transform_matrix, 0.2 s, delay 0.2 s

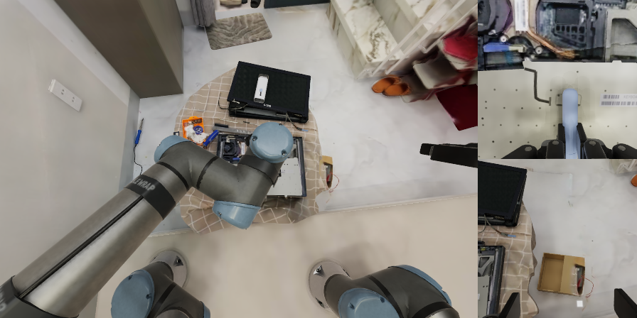R 373 -367 315, 51 0 -86, 1 -100 1, 87. L 353 -20 50, 0 0 -100, 7 -100 0, 14. Camera 229 24 628, 31 4 -95, 6 -100 -3
right matrix: 0.863 0.013 0.506 0.373 0.018 -1.000 -0.004 -0.367 0.506 0.012 -0.863 0.315; gripper: 0.087
left matrix: 0.998 0.065 -0.004 0.353 0.065 -0.998 -0.001 -0.020 -0.004 0.001 -1.000 0.050; gripper: 0.014

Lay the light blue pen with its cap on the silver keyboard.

right gripper: 0.088
left matrix: 0.998 0.065 -0.005 0.353 0.065 -0.998 -0.001 -0.021 -0.005 0.001 -1.000 0.041; gripper: 0.036
